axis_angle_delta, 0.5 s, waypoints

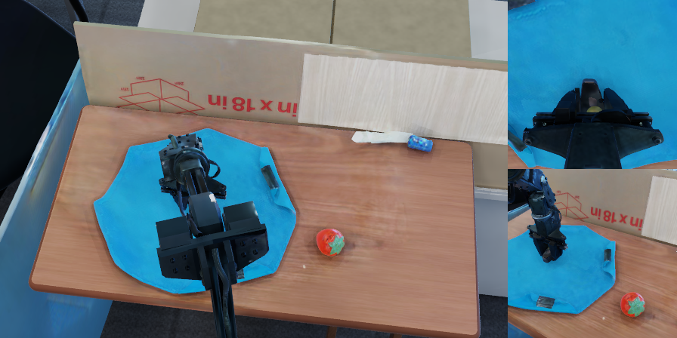R 305 110 25, 4 0 -100, 1 100 0, 26. Camera -196 -40 965, 52 6 -85, 12 -99 0

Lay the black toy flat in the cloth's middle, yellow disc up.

position: -0.3 0.0 -1.3; rotation: -0.21 0.81 -0.55 0.5; gripper: 0.0
